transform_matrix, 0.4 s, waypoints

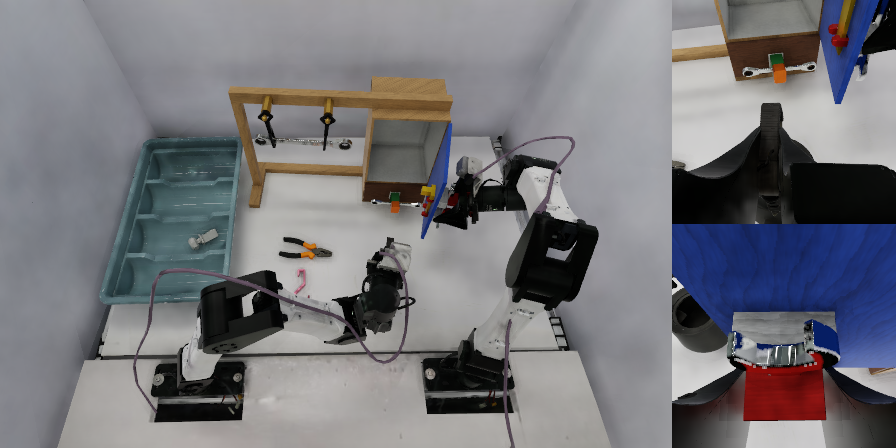R 342 -258 185, 22 91 -36, 97 -23 0, 46. L 244 -128 165, 97 -23 -1, -23 -97 -1, 14. Camera -167 10 942, 53 -2 -85, -2 -100 1
right matrix: 0.086 0.972 0.219 0.342 0.355 -0.235 0.905 -0.258 0.931 0.000 -0.365 0.185; gripper: 0.046
left matrix: 0.010 -0.233 0.972 0.244 -0.012 -0.972 -0.233 -0.128 1.000 -0.009 -0.013 0.165; gripper: 0.014

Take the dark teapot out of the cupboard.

right matrix: 0.086 0.972 0.218 0.342 0.356 -0.234 0.905 -0.257 0.931 0.000 -0.366 0.185; gripper: 0.001
left matrix: 0.012 -0.225 0.974 0.245 0.006 -0.974 -0.225 -0.126 1.000 0.009 -0.010 0.139; gripper: 0.000
